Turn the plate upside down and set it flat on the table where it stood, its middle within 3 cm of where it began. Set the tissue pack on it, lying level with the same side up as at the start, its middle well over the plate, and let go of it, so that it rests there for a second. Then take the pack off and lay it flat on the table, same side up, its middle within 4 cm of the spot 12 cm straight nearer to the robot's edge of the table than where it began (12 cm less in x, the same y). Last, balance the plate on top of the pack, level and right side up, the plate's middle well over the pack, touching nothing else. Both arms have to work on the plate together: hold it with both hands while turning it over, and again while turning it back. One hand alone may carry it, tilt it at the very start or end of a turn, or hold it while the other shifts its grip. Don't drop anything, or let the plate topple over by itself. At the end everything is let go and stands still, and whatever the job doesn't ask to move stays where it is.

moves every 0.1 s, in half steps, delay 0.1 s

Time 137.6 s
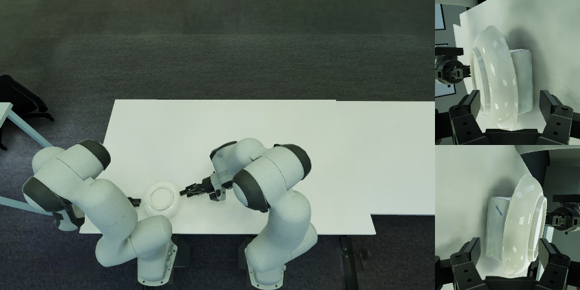C562 R460778331410538480463408489063e537644304 L409778322591538513462592498062e404647307

R476502496494510498500 L522502507492488497500
R458504494497504501500 L538504511
R451506492 L546506511
R454508494 L543504511
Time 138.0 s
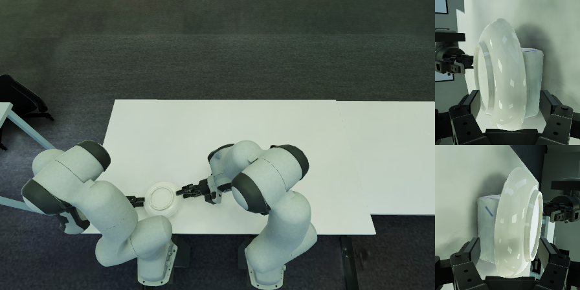C562 R453778330409537483463407493063e535644304 L416779323591537516463593493062e405645305

R475494498501502503500 L524492506501498498500
R488484500 L508484503501498496500
R502478501498502506500 L494476501503498492500
R502474501498500511500 L493472500502500489500
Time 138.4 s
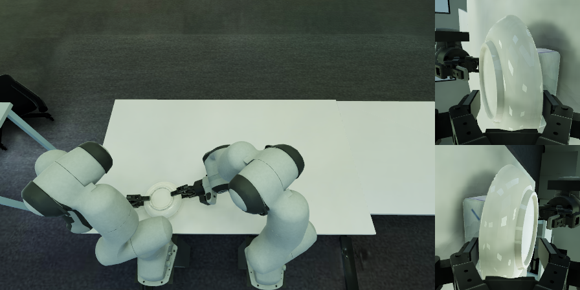C562 R450775329408534483466406494063e535645304 L419775324593533517467594494062e406644304

R504464501495500518500 L491464499504500483500
R509458501495500523500 L491458499504500479500
R509450501497500527500 L489452498506500473500
R509450501496500528500 L487452498504500472500
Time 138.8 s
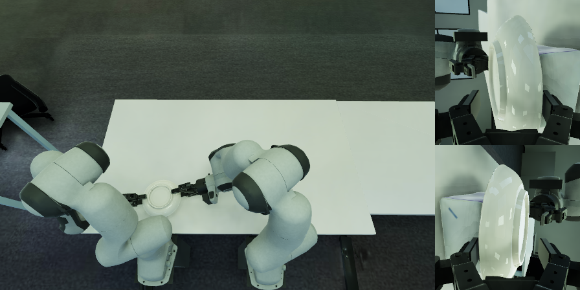C562 R451767330404520482481402496063e537644304 L419767324596520518481598496062e404646305

R507452500494500527500 L487454498504500472500
R509458501495500526500 L488458500506500476500
R506474502496500517500 L493470500504500483500
R503484502498500511500 L493480500502500489500
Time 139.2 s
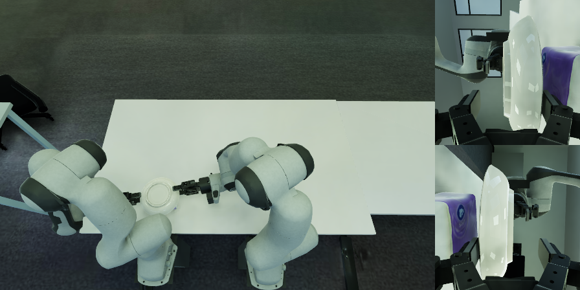C562 R452758330402502482498400500063e539645306 L417758323598502518498600499062e400649308

R500494500 L494492501
L496498499
hold
hold
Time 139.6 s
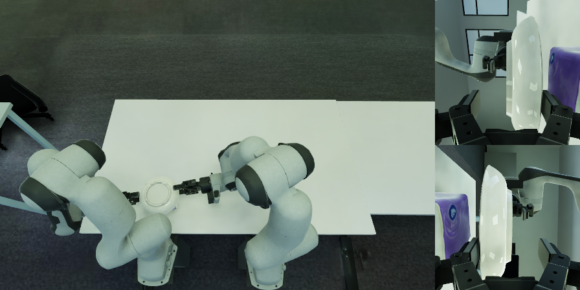C562 R453757330402500482500400500063e539645307 L417757323598500518500600499062e399649309

hold
R500494500500500500460 L497494501500500500460
R500488500500500500460 L497488501500500500460
R500480500500500500460 L499478502500500500460
R500474500500500500466 L502474501500500500465
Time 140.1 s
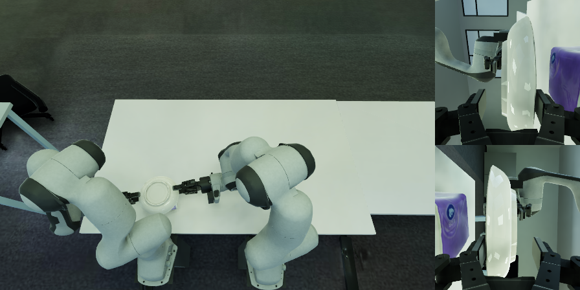C562 R453755330402500482500400500040e540644305 L416755323598500518500600499042e400648307

R498474499500500500476 L503474499500498500474
R498476499498500499485 L503474499500498500483
R498480499499500497492 L503476499500500500491
R499482502499500497492 L503478502500500500491
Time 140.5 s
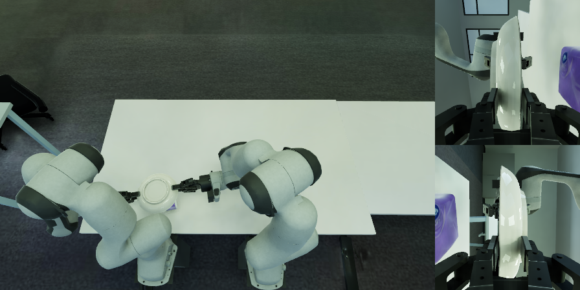C562 R453749330402499482501400500024e542641300 L416750323598500518500600500025e402645302

R499488502499500497492 L502484501500500500491
R498492499 L503488499
R498498499516502501490 L503494499515500503490
R500500500531502504490 L503496499532500506490
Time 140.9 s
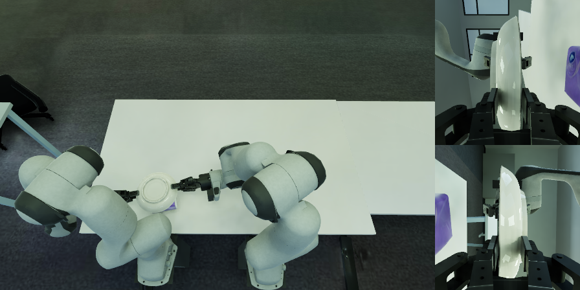C562 R453747330402500482501400495024e543640297 L416748323598500518499600505025e403644300

R498504499552502508490 L503500499551500509490
R497504501567500510490 L502500501566500512490
R499504502584500514490 L503500499584500514490
R499504502599502517490 L503500499598500518490
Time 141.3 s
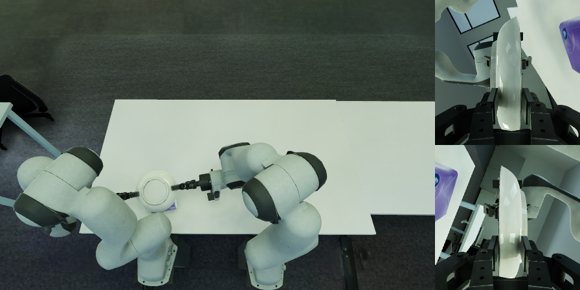C562 R453747330402500482510416447024e543640297 L416748324598500518491585553025e403643298

R499504502602502519490 L503502499602500519490
R498504503602502519490 L503502499602500519490
R498502503604502520490 L503502499602500519490
R498500503604502520490 L503502499604500520490
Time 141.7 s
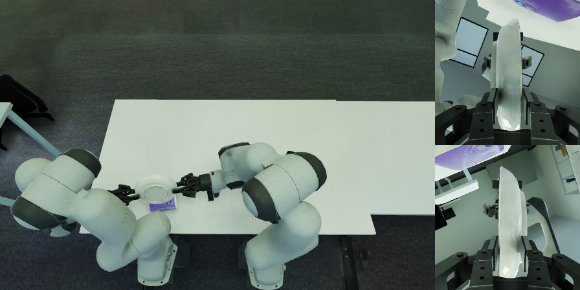C562 R453748330402500482518488402024e543640297 L416747323598500517483511598025e402643297

R498498503606502521490 L501502498605500518490
R498498503606502521490 L501504498605498518490
R498496503607502522490 L503504499605498518490
R498496503609502523490 L503504499607498519490
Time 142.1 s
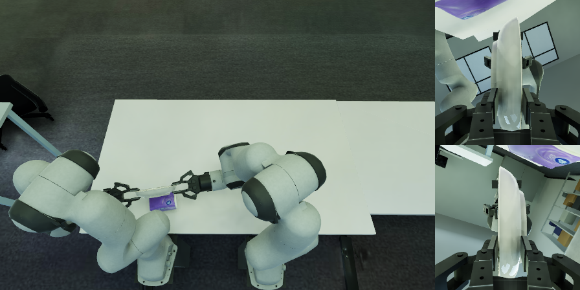C562 R453749330402501482516554417024e543640297 L416747323599500517485445582025e402643295

R498494503605500523490 L502504501602498519490
R496494502603500522490 L502504501600498519490
R497494501585500520490 L502504501581498515490
R498494499568500516490 L502504501566498512490
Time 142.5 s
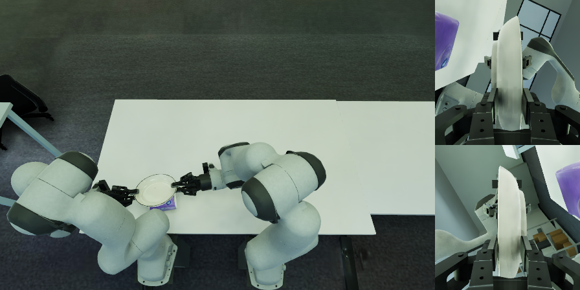C562 R453749330402501482506597475025e542640297 L416747323598500518496403525025e401642294

R498494499547500512490 L502502501545500508490
R498492499531500508490 L502502501530500505490
R498500499514500507490 L501508503515500503490
R497506498 L501514503
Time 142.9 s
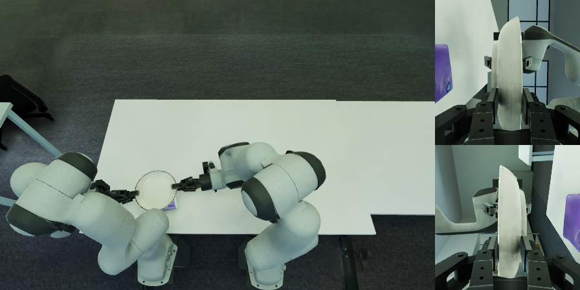C562 R453750330402501482501600500025e542641300 L416748323599500517500400500025e400644295

R497526498 L501534503
R496538499 L501548503
R497548501 L501558503
R496544502 L501554506
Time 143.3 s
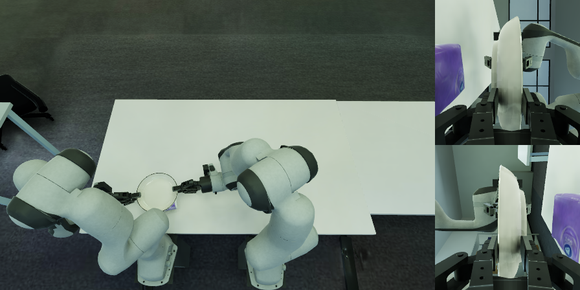C562 R453758330402501482501600500025e539645306 L416757323599501517500400500025e396647300

R496534502 L501544506
R496516502 L499526504
R497512501 L501522503
R497510501 L501520503
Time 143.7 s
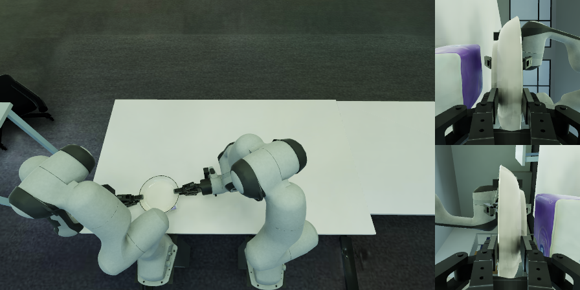C562 R453765330402501482501600500025e536650314 L416764323599500517500400500025e391652306

R497514501 L502524504
R497510501 L502520504
R497506501 L502514504
R497500501 L502510501
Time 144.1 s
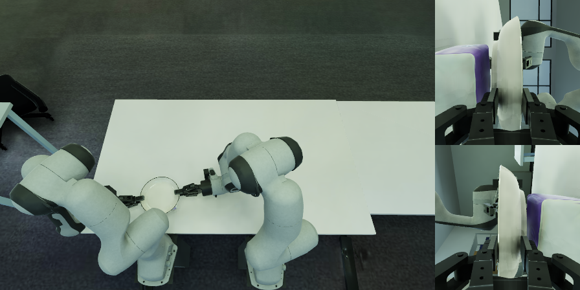C562 R453769330402501482501600500025e535652317 L416768323599501517500400500025e389655308

R497502501 L502512501
R497504501 L502514504
R497504501 L502514504
L502508504
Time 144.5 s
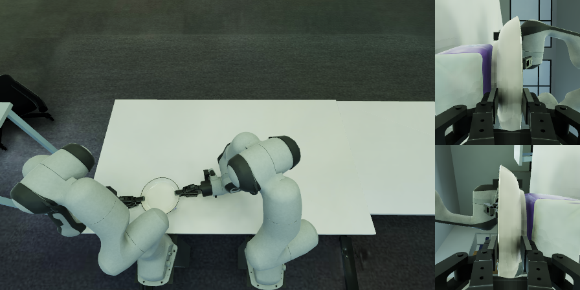C562 R453771330402501482501600500025e535654319 L416770323599500517500400500025e388656309

R497492501
R497490501
R497490501
R496492499
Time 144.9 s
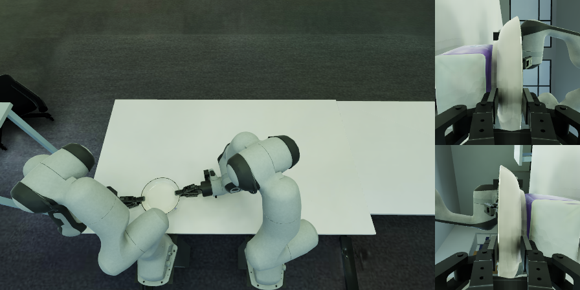C562 R453771330402500482500600500025e535654319 L416770323599500517500400500025e387657309

R497492498
R497494498
R497494498
R497494498
R497494498
R497496498
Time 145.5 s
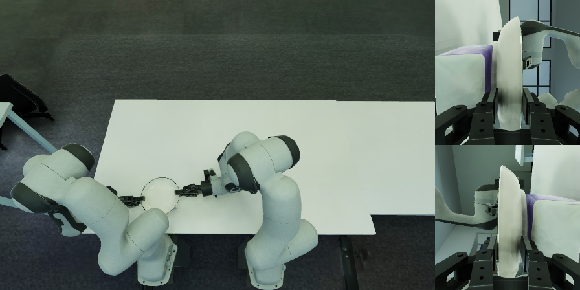C562 R453770330402500482500600500025e535654319 L416770323598500517500400500025e387657309

hold
hold
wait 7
R497500498498500499515 L502504501500500500515
R497502498498500499515 L502504501500500500515
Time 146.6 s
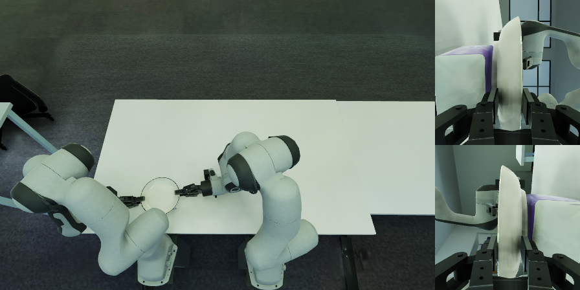C562 R453770330402500482500600500025e535654319 L416770323598500518500400500025e387657309

R497502498500500500515 L502506501500500500515
R503514502501502496507 L501502498500500500508
R505518503
R505518503 L497502498
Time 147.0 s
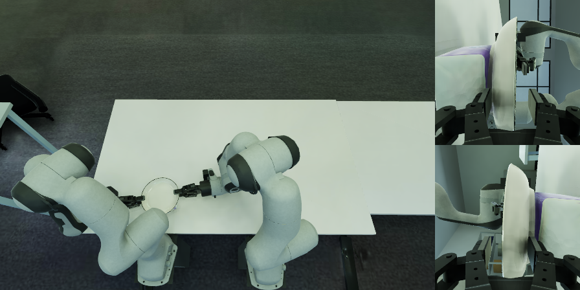C562 R452769330402498482498600499040e535654319 L417771323598500518500400500040e387658310

R516518505 L486502496
R526516507 L477502495
R548516510 L454500489
R562514512 L442498486
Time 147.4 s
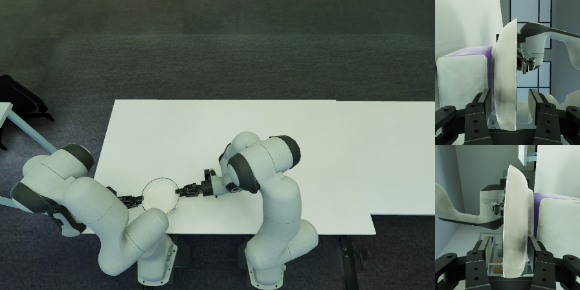C562 R458769331402498482498600499040e537653319 L411771323598500518500400500040e385658309

R557506511504500491500 L445492486498500503500
R543498507504500486500 L459486490497502508500
R519484500504500476500 L483470494497502519500
R506478499506500468500 L498460496494502527500
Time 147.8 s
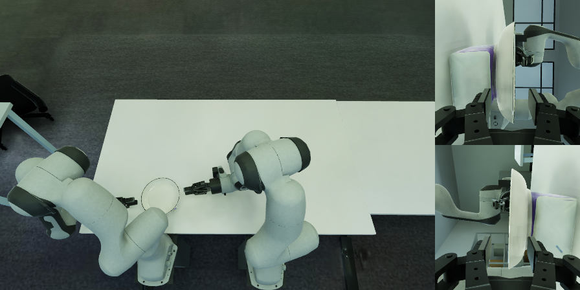C562 R464767332402505482504600501040e541648311 L404769322598507518506400501040e388654304

R497466501506500461500 L509448497494500534500
R497460501506502458500 L510446495493500536500
R502468501508504462500 L505454496493500533500
R503476502506504468500 L506460494494500527500
